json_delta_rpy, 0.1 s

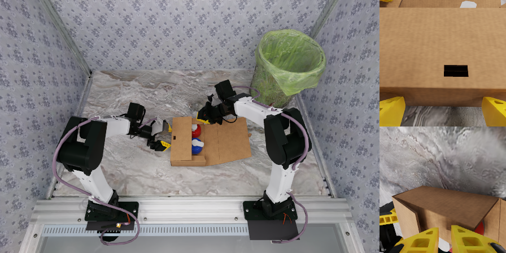R 378 -48 76, 14 65 -75, -13 -73 -67, 10. L 299 96 47, -1 -86 -52, -100 0 1, 70. Camera -112 -1 853, 50 0 -87, 0 -100 -1

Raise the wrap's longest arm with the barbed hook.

{"right": {"position": {"x": 0.4, "y": -1.4, "z": 2.8}}, "left": {"position": {"x": 0.0, "y": 0.8, "z": -0.2}, "rotation": {"roll": 0.2, "pitch": 0.0, "yaw": 0.2}}}
